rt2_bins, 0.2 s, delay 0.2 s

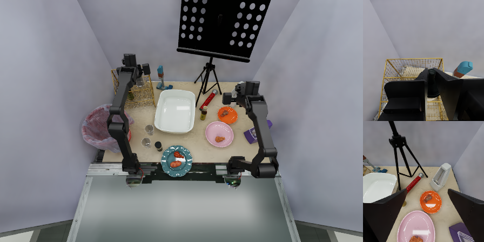R 360 -300 293, 78 1 -63, 2 -100 0, 86. L 560 307 311, 84 19 -50, 21 -98 0, 9. Camera -166 13 950, 48 0 -88, 0 -100 0

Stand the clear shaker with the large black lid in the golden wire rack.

0 128 128 128 128 128 128 0 129 128 95 128 128 128 255
